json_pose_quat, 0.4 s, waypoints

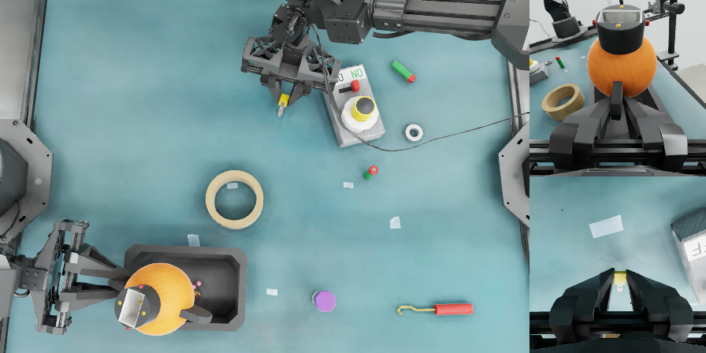R 150 -15 30, -21 6 -98, -27 -96 0, 13. L -165 224 110, -14 -97 -18, -96 18 -22, 10. Camera -151 35 781, 20 -2 -98, 0 -100 2
{"right": {"position": [0.150, -0.015, 0.030], "rotation": [0.016, -0.985, 0.135, 0.109], "gripper": 0.013}, "left": {"position": [-0.165, 0.224, 0.110], "rotation": [0.434, 0.432, -0.634, 0.472], "gripper": 0.010}}

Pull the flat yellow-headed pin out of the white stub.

{"right": {"position": [0.150, -0.016, 0.018], "rotation": [0.015, -0.985, 0.135, 0.110], "gripper": 0.000}, "left": {"gripper": 0.000}}
